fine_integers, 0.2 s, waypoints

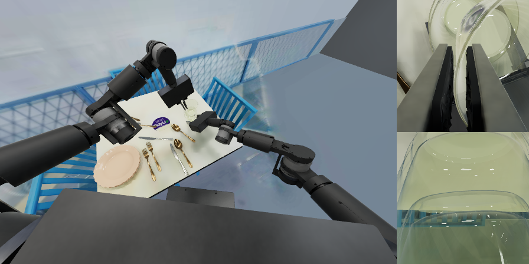R 640 101 40, 51 67 -54, -80 61 0, 71. L 619 133 165, 15 -21 -97, 59 -77 26, 5. Base. Head 6 54. Camera 152 8 609, 56 6 -82, 10 -99 0
64022,10061,4002,-9714,19598,5337,7115,61898,13289,16541,27364,9289,1045,520,0,0,0,997,9501

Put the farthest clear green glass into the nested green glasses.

64154,9831,3901,-9670,19557,5432,6495,61755,13622,13927,27434,9422,1040,43,0,0,-4,998,9475
